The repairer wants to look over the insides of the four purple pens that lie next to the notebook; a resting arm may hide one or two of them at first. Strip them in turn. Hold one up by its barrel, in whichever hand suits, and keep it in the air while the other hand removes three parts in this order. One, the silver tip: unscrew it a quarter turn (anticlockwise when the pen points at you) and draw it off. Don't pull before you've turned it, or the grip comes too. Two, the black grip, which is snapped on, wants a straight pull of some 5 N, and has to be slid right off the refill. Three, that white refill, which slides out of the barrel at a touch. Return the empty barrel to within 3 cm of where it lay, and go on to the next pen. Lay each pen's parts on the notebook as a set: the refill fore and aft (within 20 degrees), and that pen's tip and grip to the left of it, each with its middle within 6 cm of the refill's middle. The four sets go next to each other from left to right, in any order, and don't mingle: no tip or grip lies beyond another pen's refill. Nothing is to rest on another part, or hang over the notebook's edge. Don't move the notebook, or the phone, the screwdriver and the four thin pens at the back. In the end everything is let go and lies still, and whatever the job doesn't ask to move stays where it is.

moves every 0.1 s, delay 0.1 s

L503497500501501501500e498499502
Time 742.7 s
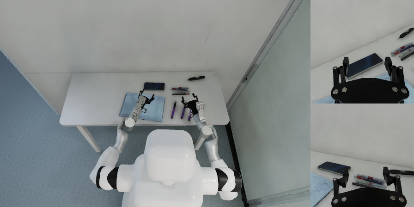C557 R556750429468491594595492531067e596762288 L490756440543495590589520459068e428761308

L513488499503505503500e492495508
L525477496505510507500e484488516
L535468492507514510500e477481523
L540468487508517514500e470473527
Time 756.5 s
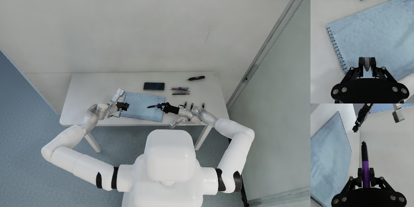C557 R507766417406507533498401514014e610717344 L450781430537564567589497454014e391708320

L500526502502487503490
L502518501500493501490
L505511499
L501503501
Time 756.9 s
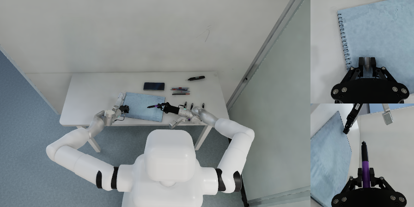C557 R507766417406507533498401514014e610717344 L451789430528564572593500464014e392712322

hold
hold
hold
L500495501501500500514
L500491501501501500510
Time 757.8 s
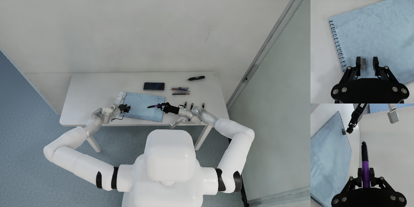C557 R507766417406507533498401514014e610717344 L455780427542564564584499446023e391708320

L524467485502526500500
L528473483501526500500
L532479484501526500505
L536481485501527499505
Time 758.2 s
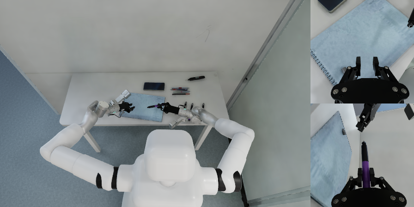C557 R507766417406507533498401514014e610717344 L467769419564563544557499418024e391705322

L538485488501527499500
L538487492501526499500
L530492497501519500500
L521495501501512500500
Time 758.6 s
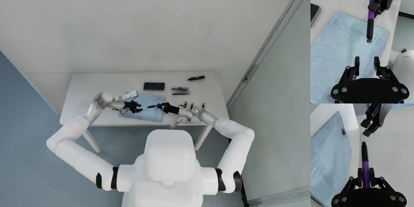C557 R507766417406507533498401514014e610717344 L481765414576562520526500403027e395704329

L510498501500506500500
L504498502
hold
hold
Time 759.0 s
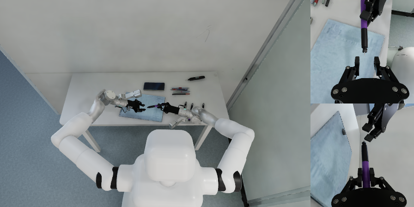C557 R507766417406507533498401514014e610717344 L484764414577562516520499402027e398704334

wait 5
L504501501
L508503502
L518505505500499501500
L525507507
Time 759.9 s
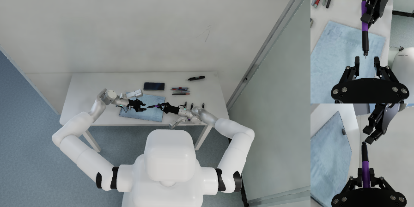C557 R507766417406507533498401514014e610717344 L487765416576563517522500402027e400705336

L527506505500501501500
L524506505499501501500
L515505504
L509503502
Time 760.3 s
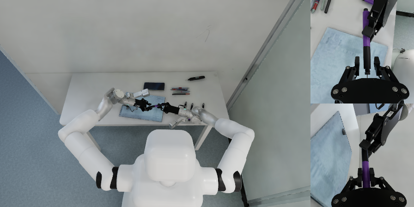C557 R507766417406507533498401514014e610717344 L496767417575564516521500402027e404706340

L503502500500499500473
L501502499500499500473
L501501498500500500483
L500501499500500500487
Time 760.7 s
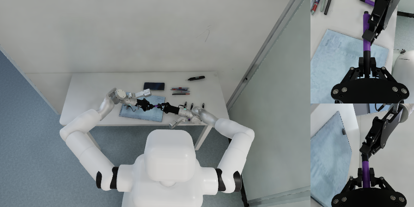C557 R507766417406507533498401514014e610717344 L497767418575564517521500402014e404706341

L497501498500500500487
L494501498500500500487
L483501495
L473501493
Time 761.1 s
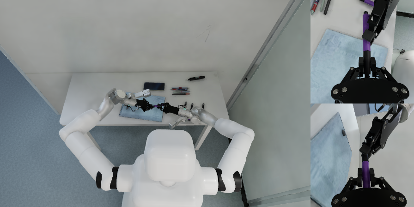C557 R506765416406507532498401515014e610717344 L495767416576563516520500402014e403706339

R503501503 L462502492
L462500491
L470500494
L479500497
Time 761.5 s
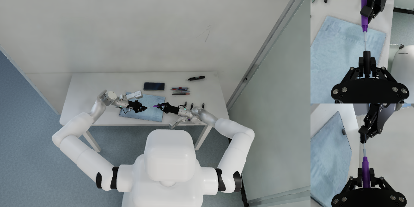C557 R507766417406507533498401514014e610717344 L481768414575564516521500402014e398705333

L485500502500496500490
L484501508500491500490
L477504518500482500490
L470506525500475500490
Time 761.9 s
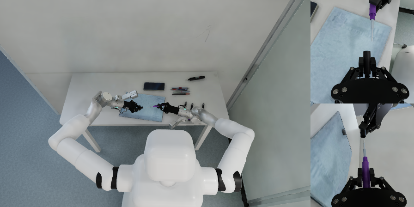C557 R506766417406507533498401514014e610717344 L474768418572564526534500406014e395705329

L467509529500472500490
L469511531500471500490
L471515531500471500490
L472518530500472500490
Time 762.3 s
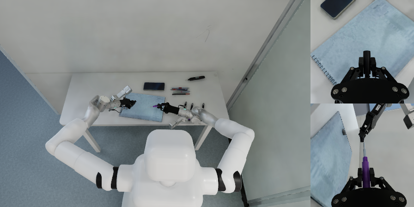C557 R506766417406507533498401514014e610717344 L461773432555564554570500429014e394707326

L477525526500472500490
L481529523500472500490
L490531514499478499490
L496530509500484499490
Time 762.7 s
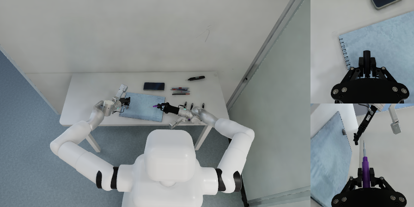C557 R506766417406507533498401514014e610717344 L452783441530564571592500461014e396712328

L499521504500492500490
L502512501
L500503502
hold
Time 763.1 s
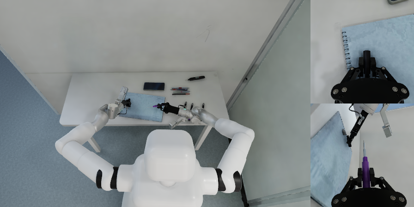C557 R506766417406507533498401514014e610717344 L452789443525564573594500467014e398716330

hold
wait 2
L500496500500500500514
L500492499500501500510
L504479495500508499509
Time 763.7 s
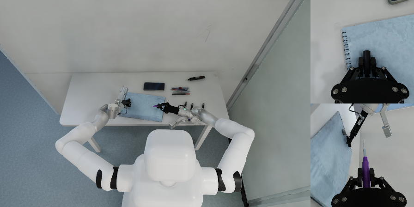C557 R506766417406507533498401514014e610717344 L452788442526564572594500467022e397715329

L507467492501514499500
L511463485502520500500
L517465477501526500500
L522471471500528500500
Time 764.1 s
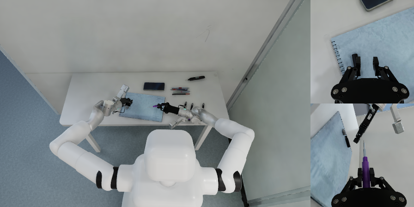C557 R506766417406507533498401514014e610717344 L459776435547563561580499440023e394710327

L524474470501527501500
L529479469501527500495
L532481470501527499495
L534485475501527500500
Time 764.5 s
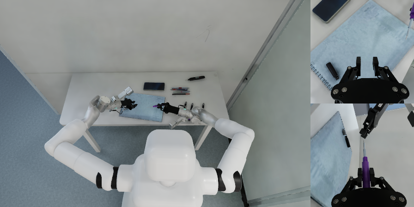C557 R506766417406507533498401514014e610717344 L471768421568563538550499413019e393705326

L537488479501527500500
L530491488501519500500
L521495495501512500500
L510497499500506500500
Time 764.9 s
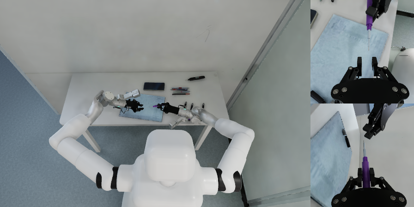C557 R506766417406507533498401514014e610717344 L482764414576563518523500403019e397705332

L504499501
hold
hold
hold
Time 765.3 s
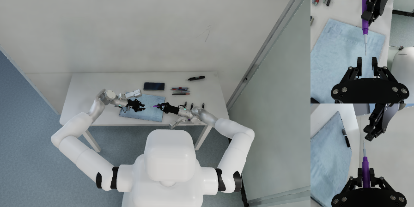C557 R506766417406507533498401514014e610717344 L483764414576563516521500402019e398705334

hold
L504500502
L508501503
L518504504500501501500
L525506506
L527506505
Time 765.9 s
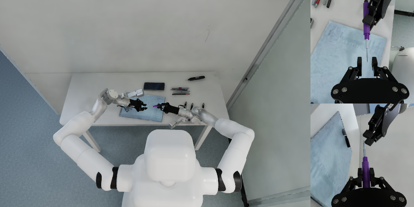C557 R506766417406507533498401514014e610717344 L489765416576563516521500402019e400705337

L523506505500500501500
L515504503
L509502501
L503502500499500500482
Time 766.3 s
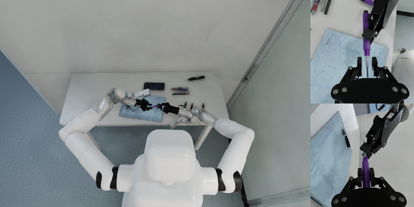C557 R506766417406507533498401514014e610717344 L496767417575564516521501402019e404706340

L501502500499500500482
L501501499500500500490
hold
L497501499
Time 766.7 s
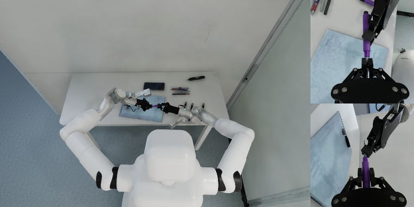C557 R507766417406507533498401514014e610717344 L497767418575564516521500402004e404706340

L494501498
L483501495
L473501493
L464500491
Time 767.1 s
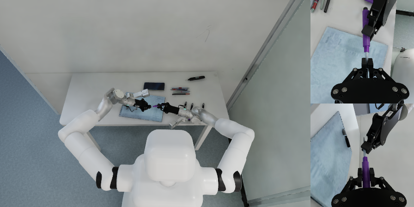C557 R506766417406507533498401514014e610717344 L491767416575564516520500402004e402706338

L461500490
L469500492
L478500495
R503500501497503500490 L487500499500496500497
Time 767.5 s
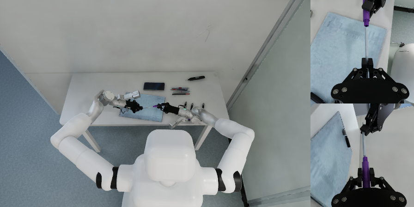C557 R506766417406507533497401514014e611716343 L479767414575564516521500402004e396705331

R505500502494507499490 L488501503500491500497
R510501502489514499490 L484504506500483500497
R513501502485519499490 L479505510500477499497
R514503500483521500490 L477508512500474499497
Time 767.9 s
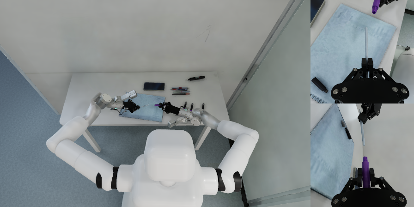C557 R511766420414514550501404529014e616715340 L472768417570564533542500409004e393705326

R513503499482522501490 L478510514500473500497
R513505498482522503490 L480514513500473500497
R513505498483522504490 L482515512500473500497
R513507499483522506490 L484519510499473500497
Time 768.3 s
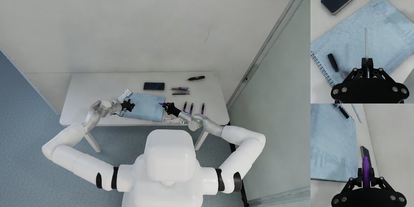C557 R518768421434527571519415550014e622715334 L463773425551564558575501434004e391707321

R513505500483522508490 L486520510499473499497
R513507500484523509490 L492524508500474499497
R513507500485523509490 L496526506500475499497
R510509499486522511490 L502525501499481499497
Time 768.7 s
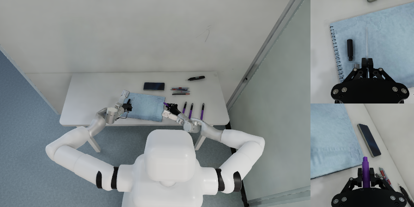C557 R524771422457537582547432556014e622721332 L456782430524564573595500469004e393712323

R510509501487522513490 L503522500500486499497
R511512500488523514490 L503515500500493500497
R511512500489523514490 L502510499
R509514500490523516490 L501504500
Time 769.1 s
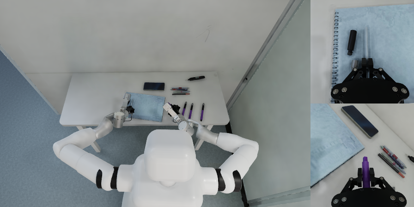C557 R530775423477545586576453544014e617730330 L457789430515564575598500481004e396716326

R509514501491523517490 L500502500
R508516500492523517490
R507516500494523517490
R505518500496523518490
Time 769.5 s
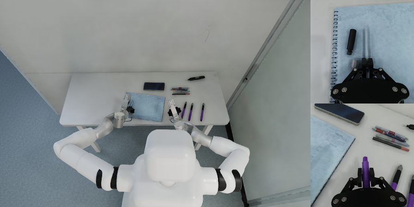C557 R534780424495549587596478518014e609741327 L457789430515564575598500481004e396717326

R504520499497523518490
R503520498497519514490
R502520498498514511490
R501514499499507506490e487514489
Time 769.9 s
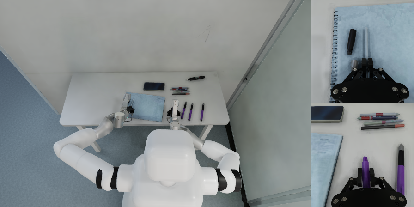C557 R535787424508551586600499491014e601749324 L457789430515564575598500481004e396717326

R500511499499502502490e492510490
R500506499
R500503500
hold
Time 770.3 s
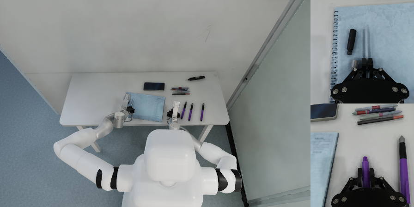C557 R535789424508552585599501490014e598752321 L457789430515564575598500481004e396717326

hold
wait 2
R500495499500500500514 L500497500500500500514
R500491499500500500511 L500494500500500500511
R507478497500497500509 L500481499500500500509
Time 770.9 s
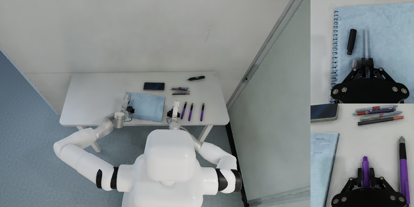C557 R535788424508552585599501490022e600751321 L457789429515564575598500481013e395716326

R514467496500495500500 L499469498
R529465492501493500500e540485485 L498459494
R538470487501491500500e551479476 L497457488
R537486487500493500500 L497466488
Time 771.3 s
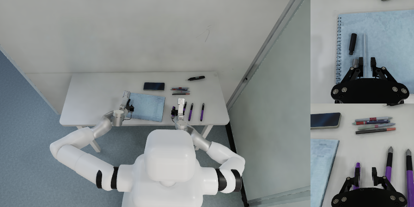C557 R545776420500552585600501500023e611746317 L457776426515565575598500481014e393712323

R526493490500495500500 L497477489
R513500494 L498489493
R505500498 L499494498
L499497500
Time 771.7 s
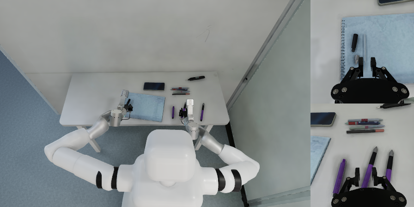C557 R552774417496552585600501504023e621741311 L456771423514564575598500481014e391710320

L500498500
L500498500
L500498500
L500498501
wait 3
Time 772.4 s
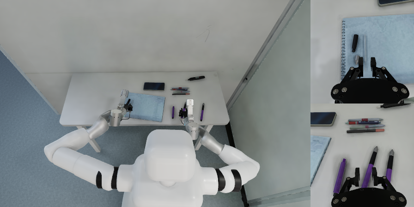C557 R552775417496552585600501504023e620742312 L456771423515564575598500481014e391709320

hold
R501505503500503500500
R502510507500506500500
R503522511500510500500
R504531514500514500500
R503533509499512499500
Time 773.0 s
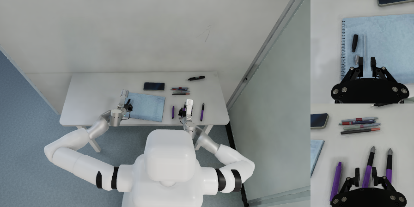C557 R553782421507551585600502490023e614746313 L456770423515564575598500481014e391709320

R502528504499508499500
R502518502500504499500
R501511500
R500504500
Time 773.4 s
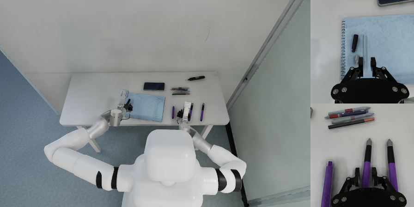C557 R554789422514552584599501483023e608750314 L456771423515564575598500481014e391709320

Re496504496
Re497504496
hold
hold
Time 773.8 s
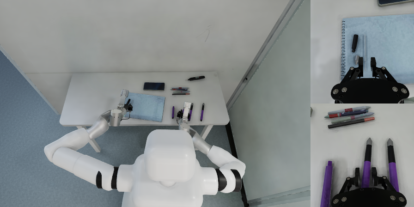C557 R554789423514551585599501483023e608751314 L456771423515564575598500481014e391709320

hold
R500502500500500500476 L500500500500500500514
R500502500500500500476 L500500500500500500514
R500501500500500500486 L500500500500500500510
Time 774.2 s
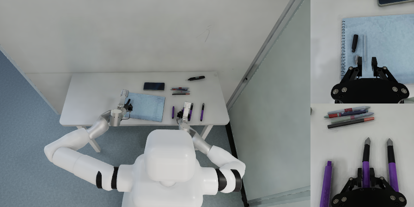C557 R554790423514551585599501483013e608751314 L456771423515564575598500481026e391709320

R500501500500500500487
R500496500500499500487 L501498499501502501500
R499491500500499500487e500502496 L502496498502505502500
R497481500500491498490e512494496 L504494495504510504500
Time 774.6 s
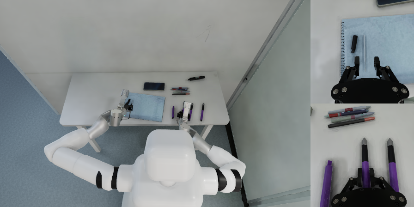C557 R554789422513552584599500484013e610750313 L457769424517563576597502477027e390709319

R494473501501484497490 L506494493506513506500
R493469502502478495490 L508495491506515507500
R487469501502473495490 L510496491506515508500
R483473500503471494490 L510497491506515508500
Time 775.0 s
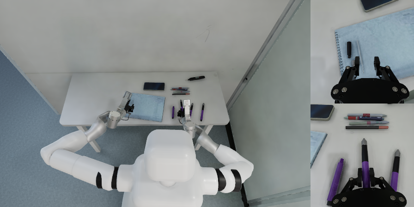C557 R549780422489553584599495516013e618743313 L461766421527557577590514458027e388707315

R481476500504471493490 L512498490506516508500
R479480500504471494490 L511498491506516507500
R478481500505471494490 L512497491506516507500
R479484501505472494490 L511498492507515507500
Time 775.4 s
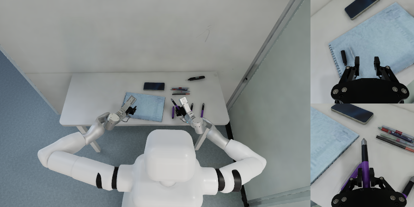C557 R539773420458552575582486556013e626731316 L466765418540553575575527440027e387706313

R477485501506471495490 L512498492507515507500
R477487502507471496490 L512499491506516508500
R477489501507472496490 L512498492506516508500
R476489501507472497490 L511499494507515507500
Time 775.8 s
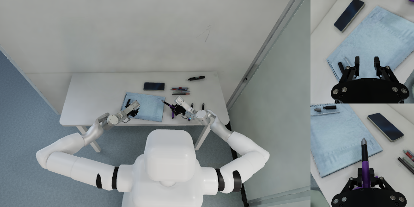C557 R528770419433550555550476583013e625725324 L472763414551551569556541428027e387705312

R475489501507471497490 L511499494507515507500
R475491502507472498490 L512500494506515507500
R475492502508472499490 L513499496506516507500
R476493501508472499490 L514500497506516507500
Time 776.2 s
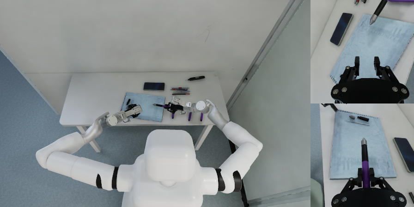C557 R516767417416548526510467594013e616722336 L478763412561550561534554423027e387704313

R477494502507473500490e458490535 L514500498506515507500
R483495504505481500490 L511500499505511505500
R490497505504488499490 L508500500503507503500
R496497503502494500490 L504501499501504502500
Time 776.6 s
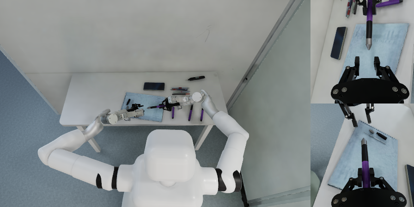C557 R509766417412548503482461590013e604720346 L482762412567550555518561423027e388704316

R498497503 L502501499
R500498502
R499497501
R499497500
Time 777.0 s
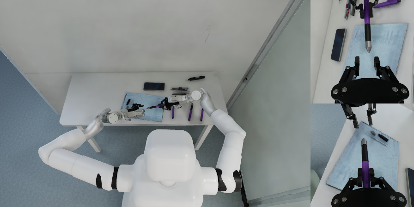C557 R509766417412547502481461590013e602720348 L482762412567550554516561423027e388705316

R500497500
R500497500
R500498501
hold
hold
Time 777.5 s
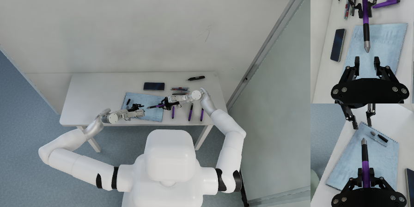C557 R509765417412547502481461590013e602719348 L482763411567550554516561423027e389705317

hold
L505502503
L510505506
L518509510500499500500
L524512512
L520510508
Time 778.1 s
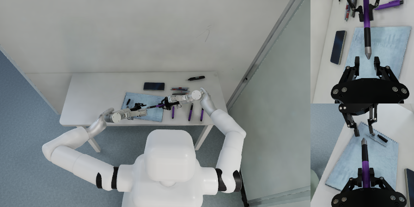C557 R509765418412547502481460590013e602719348 L489765415567550555516562423027e391707321

L512507505
L504504503500499500473
L502502501500499500473
L500502499499500500483
